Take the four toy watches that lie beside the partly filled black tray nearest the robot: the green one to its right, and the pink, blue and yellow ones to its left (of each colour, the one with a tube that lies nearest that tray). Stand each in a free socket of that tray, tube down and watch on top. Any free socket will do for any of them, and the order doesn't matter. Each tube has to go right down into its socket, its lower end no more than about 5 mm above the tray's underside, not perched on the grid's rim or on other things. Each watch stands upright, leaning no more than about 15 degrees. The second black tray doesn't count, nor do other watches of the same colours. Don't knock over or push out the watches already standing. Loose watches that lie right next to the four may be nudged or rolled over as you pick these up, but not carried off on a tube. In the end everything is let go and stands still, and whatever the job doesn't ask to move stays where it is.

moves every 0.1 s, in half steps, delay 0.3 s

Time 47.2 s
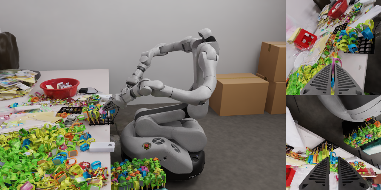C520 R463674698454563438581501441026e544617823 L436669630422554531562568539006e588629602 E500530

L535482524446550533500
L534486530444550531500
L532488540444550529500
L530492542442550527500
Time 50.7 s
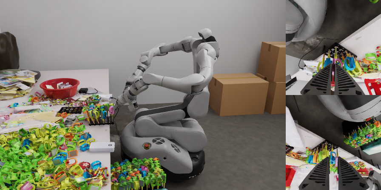C520 R463674698454563438581501441026e544617823 L450683663447568550432501426006e575606598 E500530

L502506498
L502506498
L502506500
L502506500
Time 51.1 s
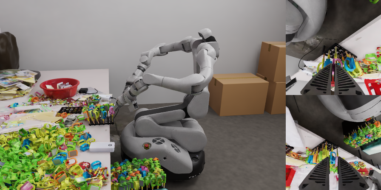C520 R463674698454563438581501441026e544617823 L450683663447568550432501426006e575606598 E500530

L500506498
L500508498
L502508500
L502510500
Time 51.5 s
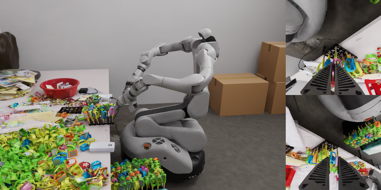C520 R463674698454563438581501441026e544617823 L450684663447568550432501427006e575607598 E500530

L500512498
L500510498
L502508500
L502506500
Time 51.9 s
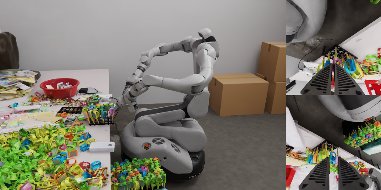C520 R463674698454563438581501441026e544617823 L450685663447568550432501427006e575607598 E500530

L500504498
hold
hold
hold
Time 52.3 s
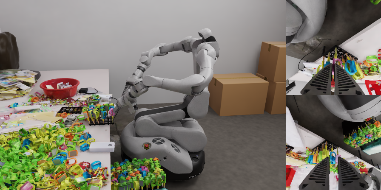C520 R463674698454563438581501441026e544617823 L450686663447568550432501427006e575607598 E500530

hold
L500502500500500500514
L500500500500500500510
L502500500500500500505
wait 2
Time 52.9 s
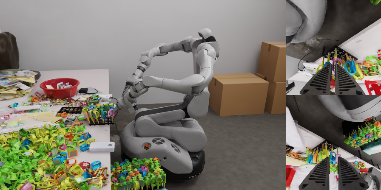C520 R463674698454563438581501441026e544617823 L450687663447568550432501426013e575608598 E500530

hold
L511484491
L521470479
L540452462
L555444451
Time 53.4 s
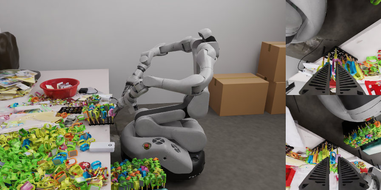C520 R463674698454563438581501441026e544617823 L450686663447568550432502426016e576607597 E500530

L561458445
L561476443e561446487
L553490455e550460495
L554516471500500494500
